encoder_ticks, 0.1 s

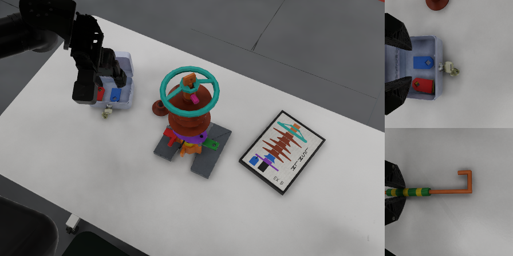R joints -39 -72 60 -72 -174 29 -66, 355 -458 16, -9 21 -97, -92 -39 0, 13. L joints -76 43 -84 -68 -33 -35 -67, 554 277 79, 16 8 -98, -43 90 0, 44. Camera 157 -213 954, 40 22 -89, 49 -87 0
1601,1230,2729,1225,73,2375,1301,13,1189,2535,1087,1278,1674,1654,1285,44

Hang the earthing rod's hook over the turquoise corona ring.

1596,1208,2724,1192,55,2363,1282,0,1189,2535,1087,1278,1674,1654,1285,45
